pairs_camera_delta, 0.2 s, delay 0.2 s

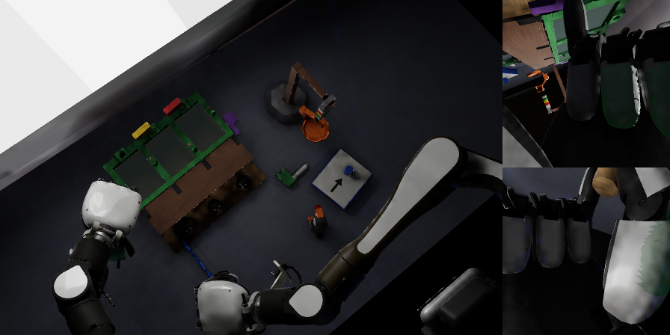R -32 257 1136, 0 45 89, 100 5 -3, 20, tips 30 96 69, 32 50 73, 19 75 5, 35 73 -7, 50 72 -24. L -245 108 1139, 36 23 91, 8 -97 21, 65, tips 37 -123 67, 38 -34 71, 19 -76 8, 34 -74 -5, 46 -74 -24. Camera 1218, 0 -22 -97

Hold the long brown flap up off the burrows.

R: position x=-2 y=-2 z=+1 rotation rx=-0.2 ry=+0.1 rz=-0.4 grip=-20 thumb thumb_x=+0 thumb_y=+0 thumb_z=+0 | L: position x=+0 y=+0 z=+0 rotation rx=+0.1 ry=+0.1 rz=+0.1 grip=+5 thumb thumb_x=+0 thumb_y=+1 thumb_z=+0 index index_x=+0 index_y=+0 index_z=+0
